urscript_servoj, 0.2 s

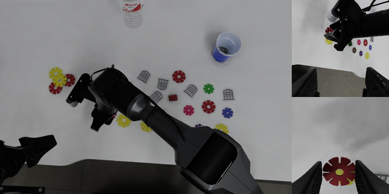R joints 49 134 -107 6 65 -16, 261 95 65, -5 13 -99, 92 -37 -10, 37. L joints -6 35 -36 -31 64 -22, 144 195 261, 47 -51 -72, 21 -73 65, 58. Camera 104 -22 874, 24 2 -97, 7 -100 0
servoj([0.8629, 2.3334, -1.8638, 0.1099, 1.1321, -0.2856]) # right
rq_move(159) # right
servoj([-0.1037, 0.6061, -0.6360, -0.5441, 1.1146, -0.3775]) # left
rq_move(107) # left

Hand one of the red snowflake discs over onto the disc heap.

servoj([0.7026, 2.1162, -1.6076, 0.5007, 1.0740, -0.4792]) # right
rq_move(179) # right
servoj([-0.1014, 0.8683, -0.7083, -0.8215, 1.1151, -0.4485]) # left
rq_move(109) # left
